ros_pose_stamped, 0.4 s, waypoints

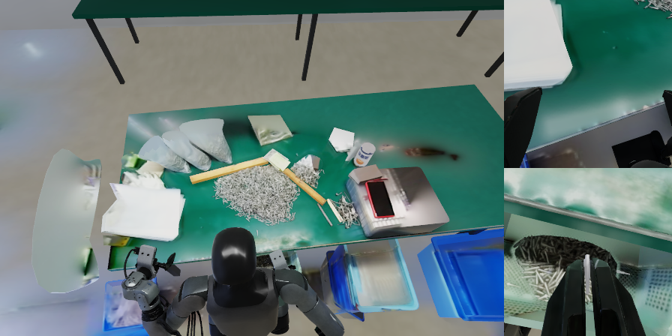R 133 -124 20, 66 20 -72, 29 -96 0, 3. L 153 286 183, 76 -29 -58, -32 -95 5, 82. Camera -132 -34 1167, 53 -2 -85, -6 -100 -2
right_pose: {position: {x: 0.1331, y: -0.1244, z: 0.0200}, orientation: {x: -0.918, y: -0.138, z: -0.368, w: 0.055}}
right_gripper: {position: 0.0028}
left_pose: {position: {x: 0.1535, y: 0.2863, z: 0.1829}, orientation: {x: 0.878, y: -0.133, z: 0.449, w: 0.096}}
left_gripper: {position: 0.0818}

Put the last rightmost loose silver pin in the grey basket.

right_pose: {position: {x: 0.1331, y: -0.1247, z: 0.0201}, orientation: {x: -0.918, y: -0.138, z: -0.369, w: 0.055}}
right_gripper: {position: 0.0428}
left_pose: {position: {x: 0.1535, y: 0.2865, z: 0.1830}, orientation: {x: 0.878, y: -0.133, z: 0.449, w: 0.095}}
